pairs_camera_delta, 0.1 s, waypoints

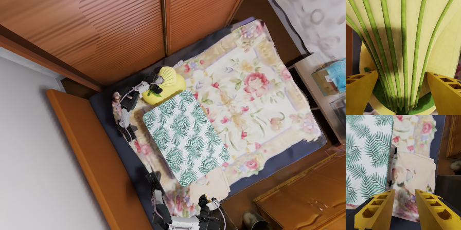R 248 609 1069, 35 -22 91, 61 79 -5, 37. L -145 -267 1359, 26 -10 96, 62 78 -9, 92. Camera 1542, 0 -7 -100

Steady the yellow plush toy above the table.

R: position x=+0 y=+0 z=+0 rotation rx=-0.1 ry=+0.0 rz=+0.4 grip=+1 | L: position x=+7 y=-6 z=+7 rotation rx=+0.8 ry=-0.9 rz=+0.1 grip=+1
